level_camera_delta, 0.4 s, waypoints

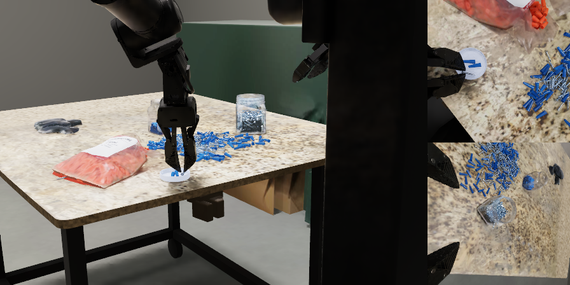R 239 230 1547, -53 76 37, 57 0 82, 95. L -78 354 1156, 2 97 24, 100 -1 -3, 6. Camera 382, 0 25 97, 100 2 0

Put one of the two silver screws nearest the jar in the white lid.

R500500500 L497492507500500501515
